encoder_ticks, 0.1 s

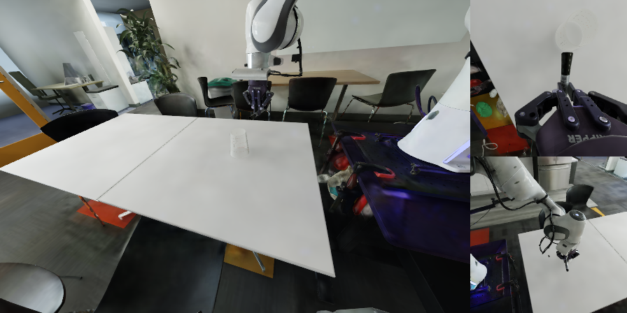R joints 12 23 -25 -123 16 143 81, 551 -121 164, 0 2 -100, 96 -29 0, 15. Camera 457 499 404, 27 -74 -61, -96 -28 -8
2185,2311,1768,643,2235,3679,2970,15

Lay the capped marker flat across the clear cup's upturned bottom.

2224,2335,1763,689,2209,3654,3043,0
